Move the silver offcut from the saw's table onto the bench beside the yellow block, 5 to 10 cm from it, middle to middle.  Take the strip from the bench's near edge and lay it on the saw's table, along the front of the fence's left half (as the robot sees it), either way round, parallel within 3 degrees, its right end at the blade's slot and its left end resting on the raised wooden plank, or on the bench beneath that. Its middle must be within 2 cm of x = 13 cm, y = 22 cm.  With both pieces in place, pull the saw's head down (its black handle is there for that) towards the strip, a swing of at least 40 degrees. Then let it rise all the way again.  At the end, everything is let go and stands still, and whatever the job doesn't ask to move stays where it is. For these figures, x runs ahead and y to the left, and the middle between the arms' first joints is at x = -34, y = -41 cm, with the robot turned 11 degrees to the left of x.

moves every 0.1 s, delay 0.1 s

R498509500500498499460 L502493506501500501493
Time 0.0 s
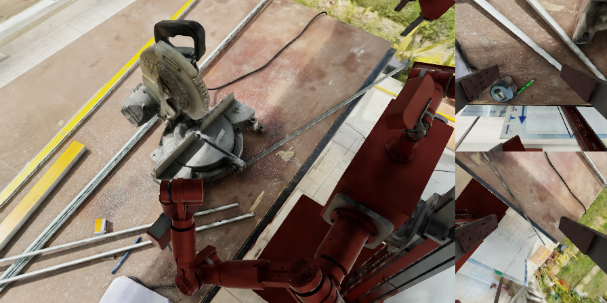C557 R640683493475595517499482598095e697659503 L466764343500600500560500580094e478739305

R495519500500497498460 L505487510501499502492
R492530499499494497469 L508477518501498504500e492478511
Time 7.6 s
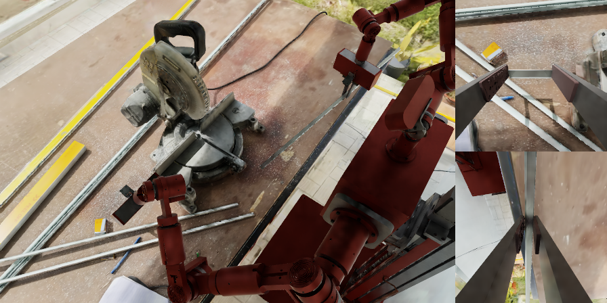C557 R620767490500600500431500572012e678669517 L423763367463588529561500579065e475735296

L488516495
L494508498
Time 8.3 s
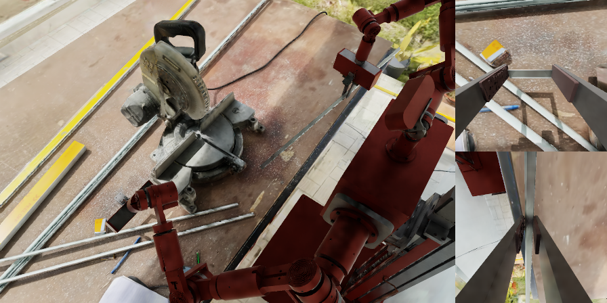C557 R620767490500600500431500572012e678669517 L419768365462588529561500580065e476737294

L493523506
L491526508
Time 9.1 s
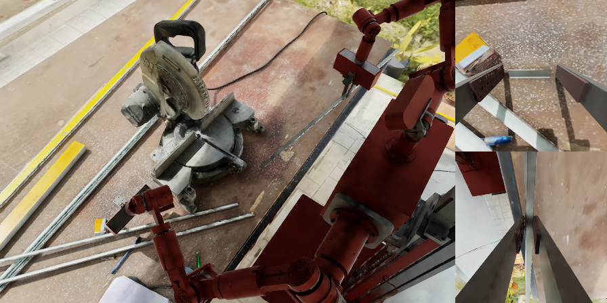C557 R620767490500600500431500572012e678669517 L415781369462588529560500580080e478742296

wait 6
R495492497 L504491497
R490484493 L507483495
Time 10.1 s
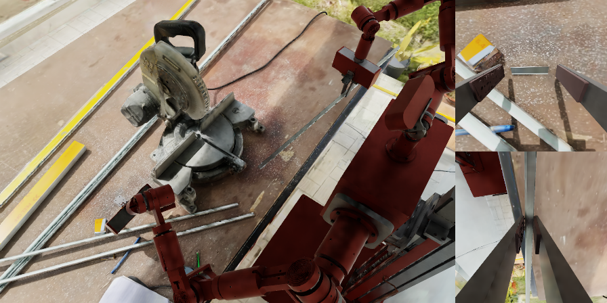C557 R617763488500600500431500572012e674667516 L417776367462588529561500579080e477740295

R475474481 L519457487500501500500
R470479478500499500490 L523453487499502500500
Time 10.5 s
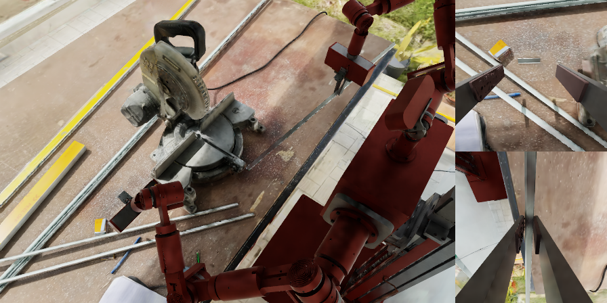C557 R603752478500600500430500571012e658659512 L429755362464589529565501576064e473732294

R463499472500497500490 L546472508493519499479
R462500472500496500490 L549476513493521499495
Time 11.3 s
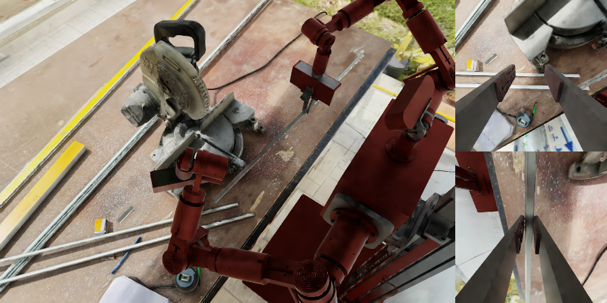C557 R572751456500600500425500567012e622657497 L469737373484595525597510524044e473717315

R463501472500497500490 L549494525492523499500
R463501471500497500490 L548498528492523499500
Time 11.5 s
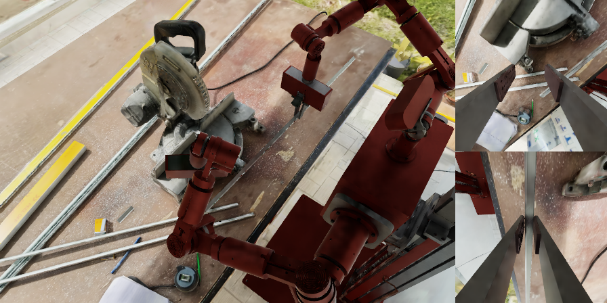C557 R563751450500600500424500565012e614659491 L480735378489597522599510505044e475713324

R463501471500497500490 L547502531492523499500
R463500472500497500490 L546505532493522499500
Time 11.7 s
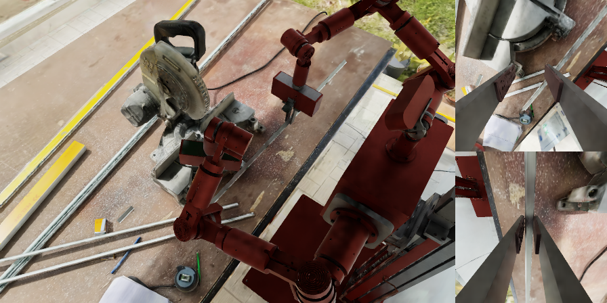C557 R555751444499600500423500564012e607661484 L491735385493598517599509487044e479711333

R466501473500497500490 L545507532493522499500
R468501474500497499490 L544507532492521499500e533494540
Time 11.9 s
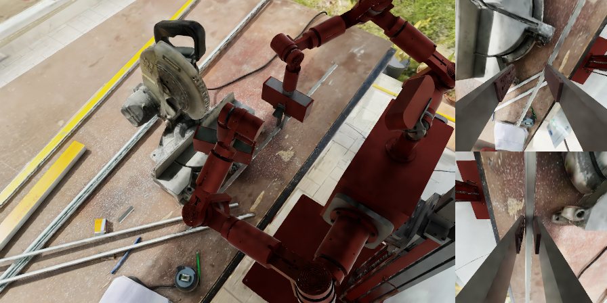C557 R547751438499600499422500562012e601664477 L501737392497599512595507469044e485709341

R476501481 L539506529493518499500e533494535
R483501486 L534505525495516499500
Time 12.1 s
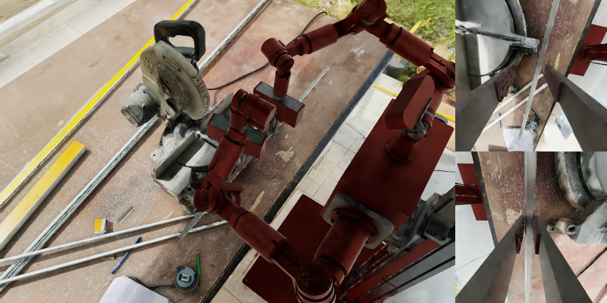C557 R541751433500600499420501561012e596666470 L510739399499600506589504454044e491707349

R492501493 L525504517496512500500
R499501497e497507502 L517502512497508500500
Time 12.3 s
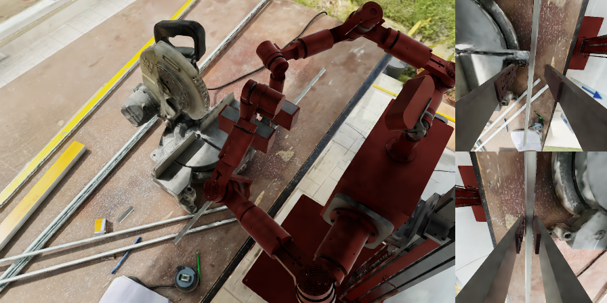C557 R537751430500600499420501561012e593669466 L518740404500600502582501443044e497705355

Re498506504 L508501506499504500500
hold
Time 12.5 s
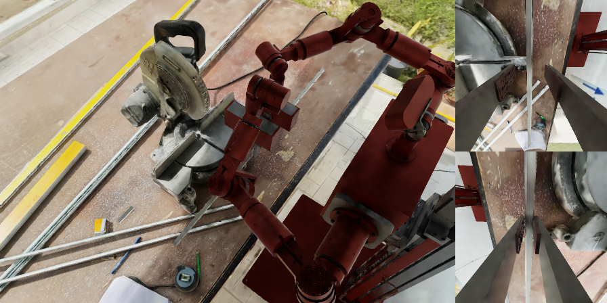C557 R537751430500600499420500560012e593669466 L519740405500600501580500441044e499704357

hold
hold
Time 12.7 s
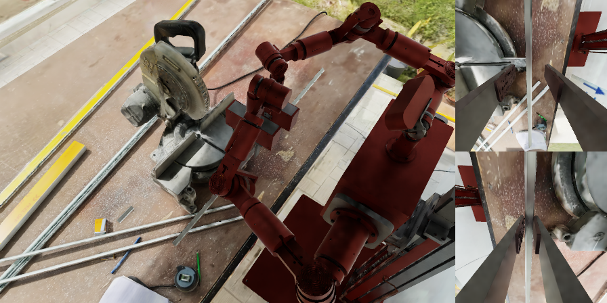C557 R537752430500600499420501560012e593670467 L520740406500600501580500440044e500704357

hold
hold
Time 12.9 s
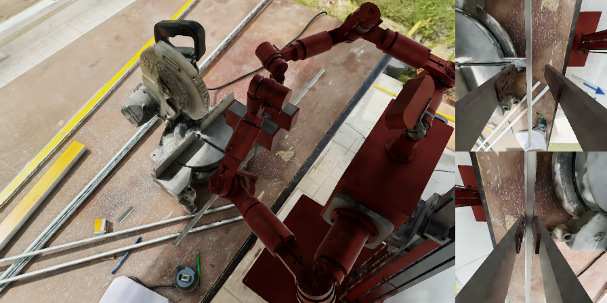C557 R537752430500600499420501560012e593670467 L520740406500600501580500440044e499704357

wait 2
L499507500
L498515501
L499522501
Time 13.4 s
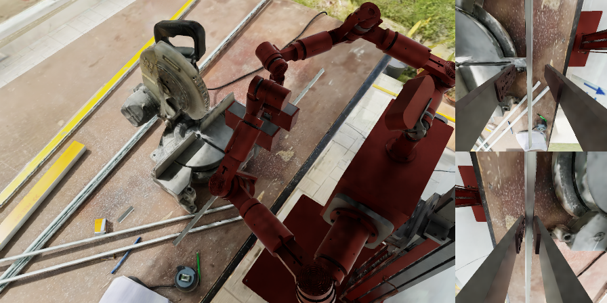C557 R537751430500600499420501560012e593670467 L519743406500600501580501440044e499707356

L499525501
L499521500e503521500
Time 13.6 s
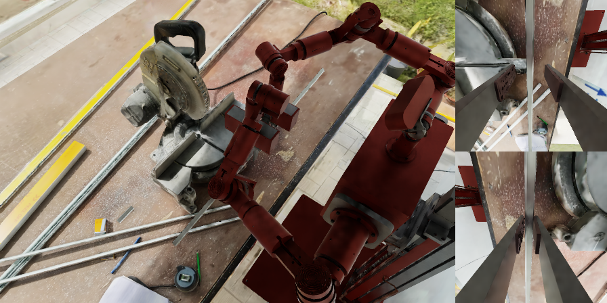C557 R537752430500600499420501560012e593670467 L519747406500600501580501441044e499709356

L500516500e505518501
L501508500500500499460
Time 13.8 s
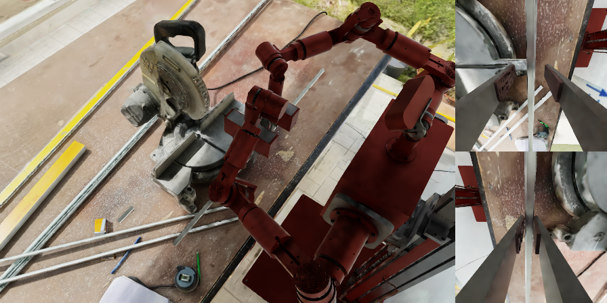C557 R537751430500600499420501560012e593670467 L518751406500600501580501441044e499713356

L500502500500500500460
L500500500500500500474
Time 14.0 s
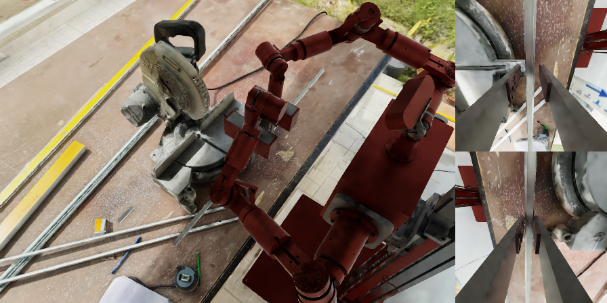C557 R537751430500600499420501560012e593670467 L519753406500600501580500440020e499715355

L501500500500500500489
L500500500500500500489
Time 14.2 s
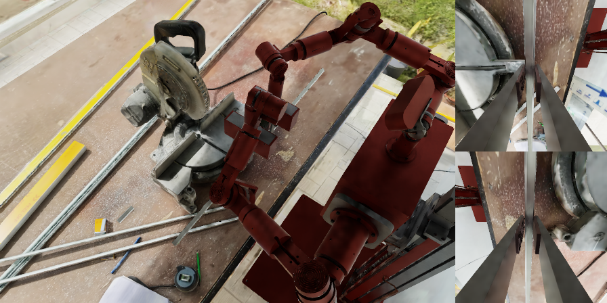C557 R537751430500600499420501560012e593670467 L519753406500600501580500440012e499715355

L500500500500500500489
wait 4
R500500500500499500526
R500500500500499500526
R500500500500500500516
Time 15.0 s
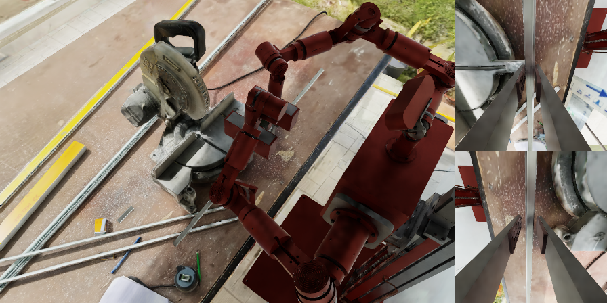C557 R537751430500600499420501560030e593670467 L519753406500600501580500440012e499715355

hold
hold
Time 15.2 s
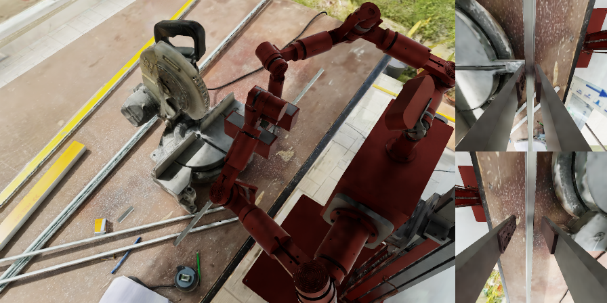C557 R537751430500600499420501560038e593670467 L519753406500600501580500441012e499715355

hold
R502490502 L494500492
R504481504 L488500484
R504468507499500501500 L479500475
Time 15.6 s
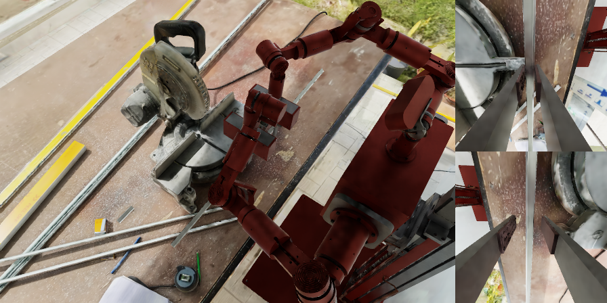C557 R538749431500600499420501560038e594668467 L517753404500600501580501440012e498716354

R504459509499500502500 L473500467
R496455518495502507500 L465501463
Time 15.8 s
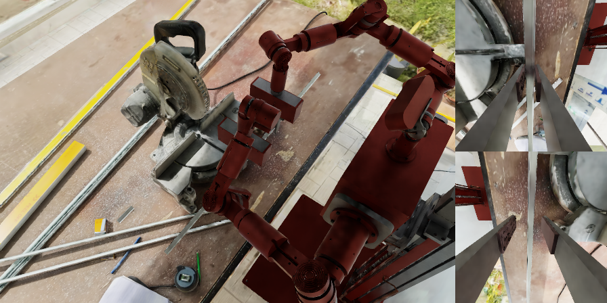C557 R539741432500600499420501560038e596665469 L512752398500600501580501440012e493718349

R489453526490504511500 L460501461500500501490
R480458533485505516530e530497550 L457501463501500502490
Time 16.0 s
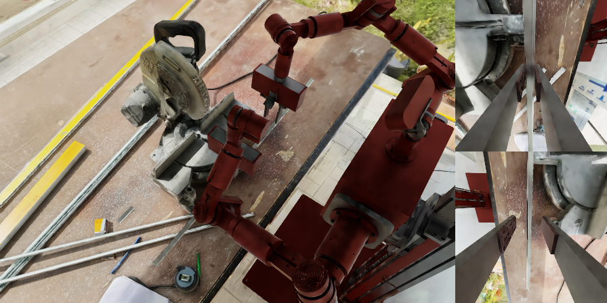C557 R538731436494600493421499561038e601661474 L504753389499600501580501440012e488720342

R474464536483506519530e532508556 L454502466502500502490
R472467540482506519514 L452502469502499502490
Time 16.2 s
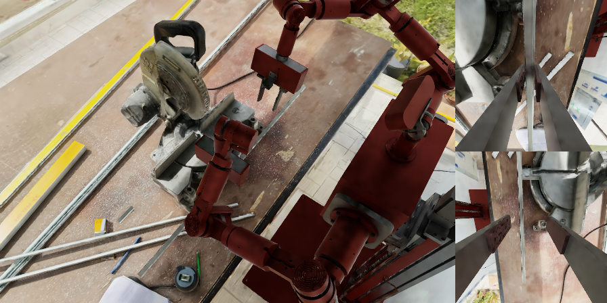C557 R532722443480596482424496565061e607660484 L495753382498600503580503440012e482722334

R472467540481506520500 L451502470502499503490
R472467539481507520500 L451501471502500503490
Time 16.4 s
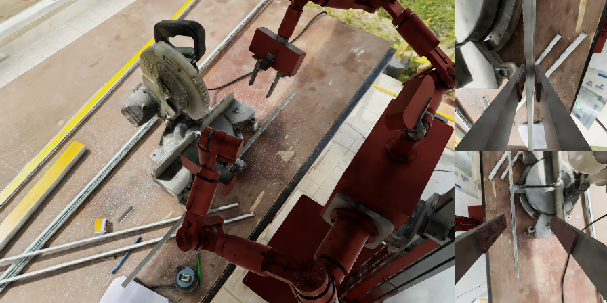C557 R526715452465589470427494568068e614664495 L484753375496600504580505440012e478722325

R472467539482506519500 L451501472502500503490
R470467536482506519500 L450501472502499503490
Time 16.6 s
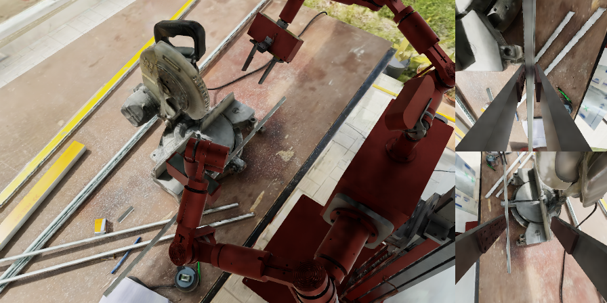C557 R520708460451577460431494572068e620669504 L474753369494600506579508439012e474722317

R469466532481507520500 L450502471501499503490
R468464524481507520500 L451502471502500503490
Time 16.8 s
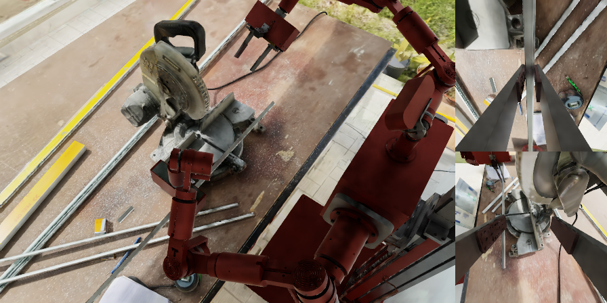C557 R513700467438563453435494576068e623675509 L463754363492599507579511439012e472722308

R467463518481506520500 L451501471502500502490
R469466508483505517500 L450501471502499502490
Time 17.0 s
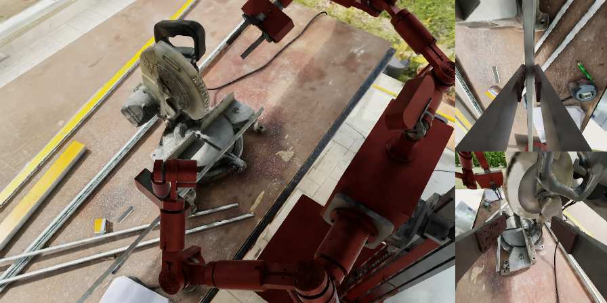C557 R506692472427545448440496580068e624682512 L452754356490599509578513439012e470721300

R471470500486504514500 L450501472502499503490e499498476
R479478497490503511500 L451501471502499503490e499497480
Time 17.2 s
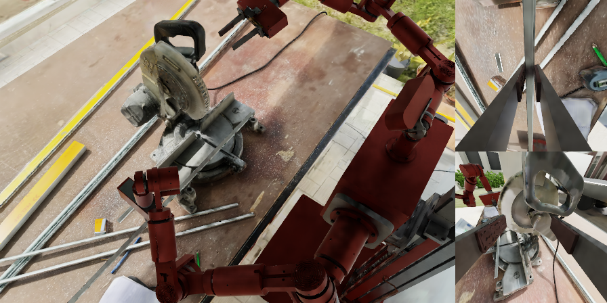C557 R499685473421529446444498583068e623687512 L441754350488599510578516439012e470719294

R486485496493502507500 L451502471502500503490
R493493499497501503500 L451501472502500503490
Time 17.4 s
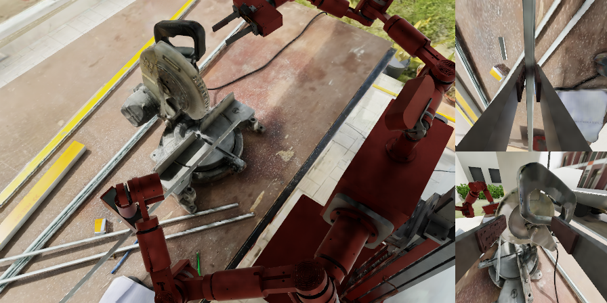C557 R495679472418518446446500584068e620691512 L428755342485598512577519439012e469718289

R499499499 L451500472502499503490
L457500475502499502490
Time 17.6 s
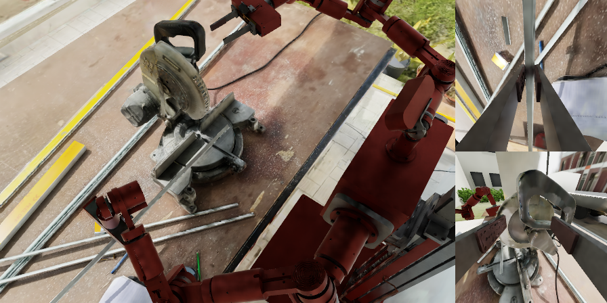C557 R494679472417517447446500584068e620691512 L417755336483598513577521440012e469715286

L464500479502500502490
L474500485
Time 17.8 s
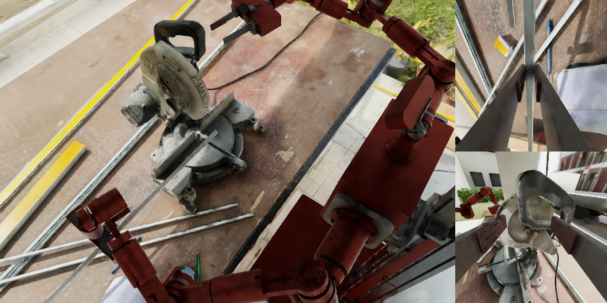C557 R494679472417517447446500584068e620691512 L411756332482597514577523440012e469714285

L481500490
L491500495e500501504
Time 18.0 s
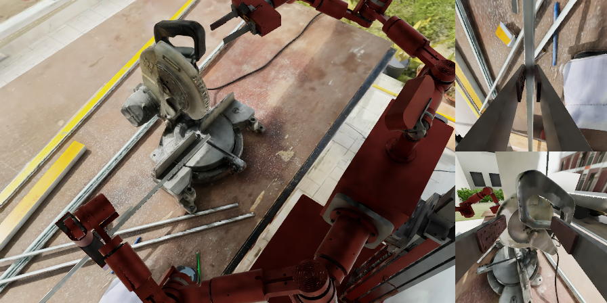C557 R494679472417517447446500584068e620691512 L405756329481597515577524440012e469712285

Le501505502
hold
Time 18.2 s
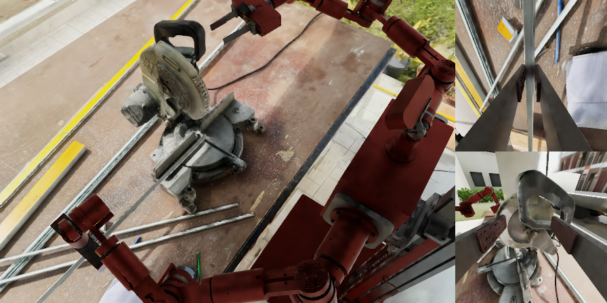C557 R494679472417517447446500584068e620691512 L404755329481597515577524441012e469711286

hold
hold
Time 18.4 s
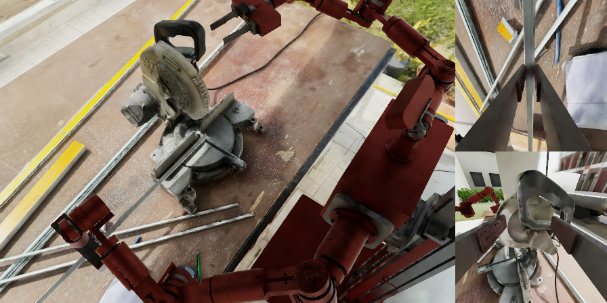C557 R494679472417517447446500584068e620691512 L404755329481597515577524441012e469711286

L496505503
L491510505
L491512506
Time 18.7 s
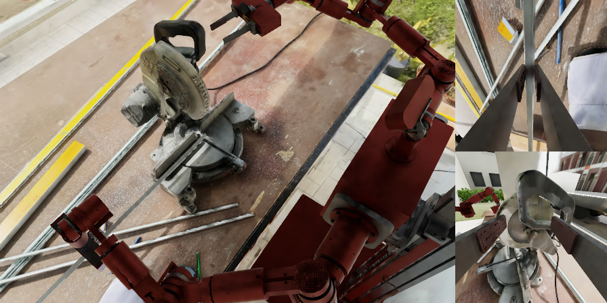C557 R494679472417517447446500584068e620691512 L402757330481597516577524441012e468711287

L492512507
L495511504
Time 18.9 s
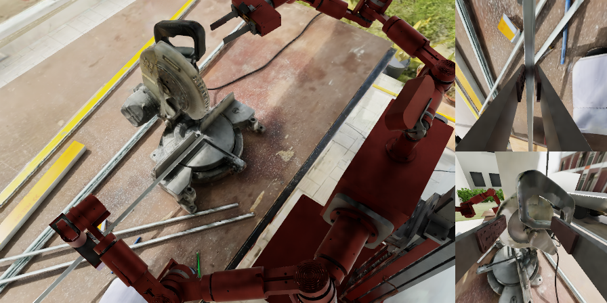C557 R494679472417517447446500584068e620691512 L401759331481597516577524441012e468711289

L498510501
L499506500500500501526e501509501
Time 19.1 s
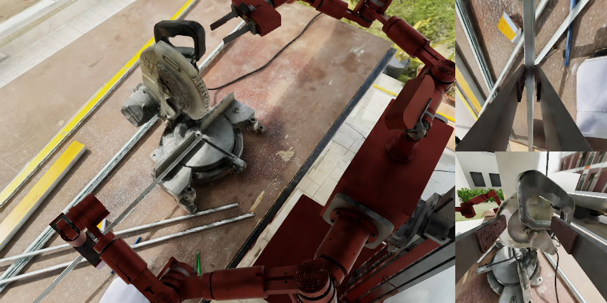C557 R494679472417517447446500584068e620691512 L399762331481597516577525441012e468713290

L500502500500500501526e501507501
L500501500500500500516
